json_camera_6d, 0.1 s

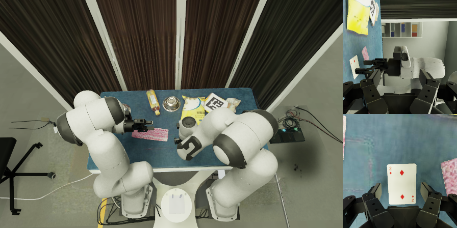R 86 190 1214, 0 46 89, 99 -12 6, 68. L -117 69 1104, 100 -2 1, 0 -48 -88, 68. Camera 1189, 0 -48 -88
{"right": {"position": [0.086, 0.190, 1.214], "rotation": [-0.134, -0.881, 0.454, 0.991, -0.120, 0.061], "gripper": 0.068}, "left": {"position": [-0.117, 0.069, 1.104], "rotation": [-0.019, -0.877, 0.479, 0.000, -0.480, -0.878], "gripper": 0.068}}

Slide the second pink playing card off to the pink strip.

{"right": {"position": [0.089, 0.189, 1.203], "rotation": [-0.137, -0.880, 0.455, 0.991, -0.121, 0.063], "gripper": 0.068}, "left": {"position": [-0.117, 0.069, 1.104], "rotation": [-0.020, -0.878, 0.479, 0.000, -0.479, -0.878], "gripper": 0.068}}
